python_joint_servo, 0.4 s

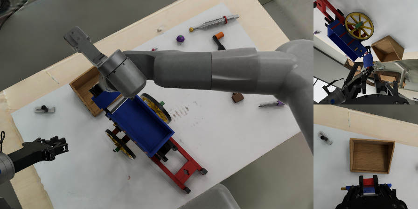R joints 76 15 -87 -71 128 39 -58, 560 14 168, 41 12 -90, 27 -96 -1, 20. L joints -71 62 78 -90 101 -52 37, 452 174 242, 16 -70 -69, 66 60 -46, 17. Camera 189 64 1038, 27 -16 -95, -51 -86 0
right.servo_j([1.319, 0.259, -1.510, -1.245, 2.234, 0.684, -1.014])
right.gripper.move(0.020)
left.servo_j([-1.242, 1.083, 1.359, -1.575, 1.763, -0.902, 0.637])
left.gripper.move(0.017)

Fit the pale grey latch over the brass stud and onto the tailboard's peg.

right.servo_j([1.307, 0.272, -1.516, -1.270, 2.227, 0.670, -1.016])
right.gripper.move(0.007)
